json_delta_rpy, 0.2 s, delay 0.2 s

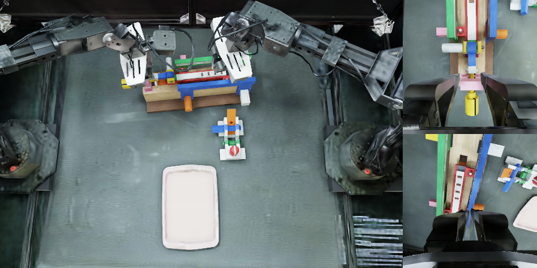R 193 -65 193, -3 20 -98, -95 -31 -3, 1. L 205 106 152, 5 -34 -94, -99 -11 -1, 29. Camera -180 -17 993, 25 -1 -97, 1 -100 1

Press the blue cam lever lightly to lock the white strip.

{"right": {"position": {"x": 7.5, "y": -10.8, "z": -17.1}, "rotation": {"roll": -2.8, "pitch": -0.1, "yaw": -2.8}}, "left": {"position": {"x": 0.0, "y": 0.2, "z": 0.3}, "grip": 0.49}}
